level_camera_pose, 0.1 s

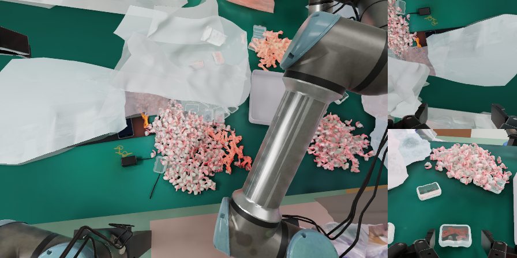R 484 728 535, 15 71 -69, -98 0 -22, 69. L -316 339 267, -4 88 48, -100 -1 -6, 88. Camera 771, 3 93 36, 100 -4 0
R621682384515571431402500478069 L421585317496588548400499494088

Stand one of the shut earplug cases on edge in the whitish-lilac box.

R622687383515571431402500478069
